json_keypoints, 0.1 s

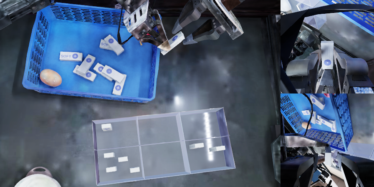R 273 -118 184, -29 69 -66, -40 -71 -58, 31. L 258 -84 169, -41 -70 -58, 81 1 -58, 20. Camera 1 0 729, 24 -4 -97, -1 -100 4
{"right": {"points": [307.6, -201.0, 263.4, 283.0, -99.6, 199.0, 262.8, -135.7, 169.8]}, "left": {"points": [307.1, 0.2, 238.4, 274.1, -84.2, 157.3, 241.8, -84.5, 180.4]}}

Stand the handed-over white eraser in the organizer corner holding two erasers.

{"right": {"points": [307.6, -201.0, 263.4, 276.8, -110.6, 190.2, 268.8, -124.8, 178.7]}, "left": {"points": [307.0, 0.3, 238.8, 266.1, -84.3, 163.5, 249.8, -84.4, 175.1]}}
